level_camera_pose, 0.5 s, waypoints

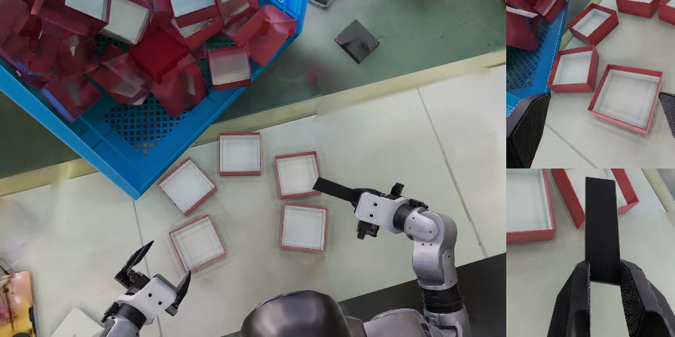R 201 878 188, -56 67 48, 31 -37 88, 18. L -146 825 62, 40 48 78, 72 37 -59, 81. Camera 964, 0 96 27, 100 0 0
R550720297444567548531463588018 L464706266540548578572537441081

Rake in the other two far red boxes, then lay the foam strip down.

R555721291444565552561490578000 L464706266540548578572537441082
